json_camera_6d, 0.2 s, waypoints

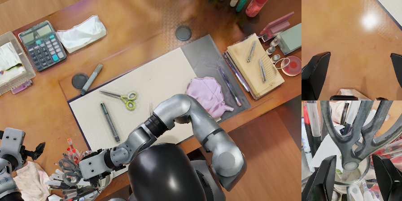R -199 210 806, -80 41 43, -36 -91 19, 42. L -364 125 826, 14 -37 92, 97 23 -5, 73. Camera 944, 0 -19 -98
{"right": {"position": [-0.199, 0.210, 0.806], "rotation": [-0.474, 0.004, -0.881, -0.361, -0.913, 0.190], "gripper": 0.042}, "left": {"position": [-0.364, 0.125, 0.826], "rotation": [0.192, -0.898, -0.395, 0.971, 0.232, -0.054], "gripper": 0.073}}

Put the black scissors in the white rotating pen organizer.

{"right": {"position": [-0.186, 0.203, 0.797], "rotation": [-0.467, 0.004, -0.884, -0.369, -0.910, 0.190], "gripper": 0.042}, "left": {"position": [-0.365, 0.126, 0.826], "rotation": [0.192, -0.899, -0.395, 0.971, 0.231, -0.054], "gripper": 0.074}}
